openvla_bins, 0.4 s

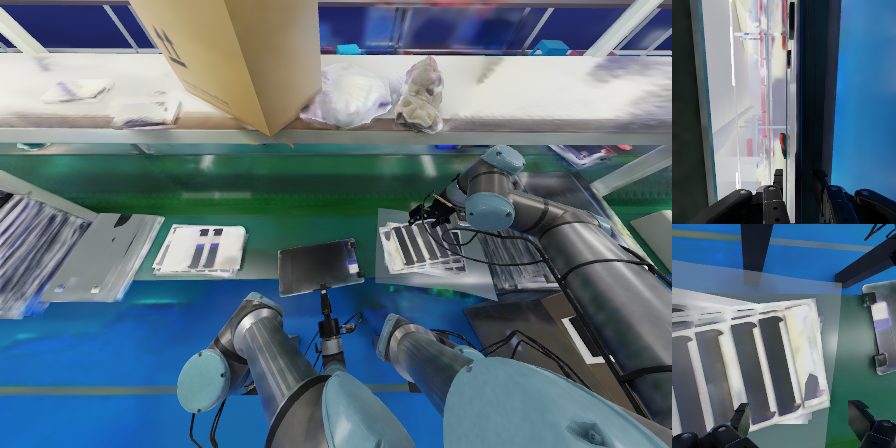R 304 5 674, -21 47 86, -98 -10 -19, 87. L -49 248 734, -18 -87 46, 0 47 88, 30. Camera 767, 1 -47 -88

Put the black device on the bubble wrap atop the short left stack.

128 128 128 128 128 128 255 129 128 127 128 128 128 1
